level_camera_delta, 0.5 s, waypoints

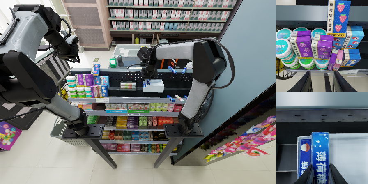R 78 437 563, 1 94 35, 100 -1 -1, 19. L -343 271 516, -1 88 47, 100 1 2, 26. Camera 559, 1 71 71, 100 -1 0

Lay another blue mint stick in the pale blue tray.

R505503494499501499481 L500500500500500500499
